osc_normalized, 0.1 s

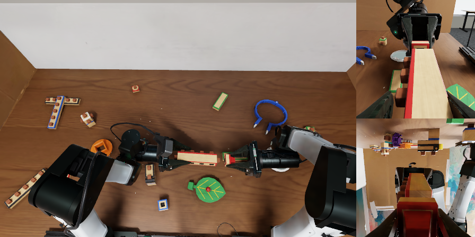R 251 -145 135, 2 97 -25, -100 3 2, 31. L 260 -7 138, -3 -100 -4, -100 3 3, 43. Camera 54 4 754, 49 3 -87, 3 -100 -2

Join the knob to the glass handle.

[0.000, 0.010, 0.004, 0.000, 0.000, 0.000, 1.00, 0.000, 0.000, 0.000, 0.000, 0.000, 0.000, 1.00]
